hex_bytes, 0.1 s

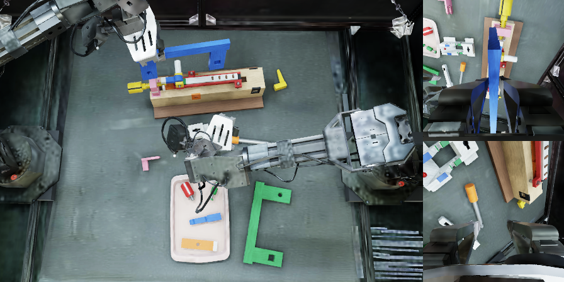R 60 858 229, 35 79 50, 23 -59 77, 37. L -103 735 386, 19 98 -7, -22 11 97, 12. Camera 993, 1 97 25, 100 -1 0

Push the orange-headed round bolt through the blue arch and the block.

82B7EE86287A78C79164E7997F38347D67C7848FFF
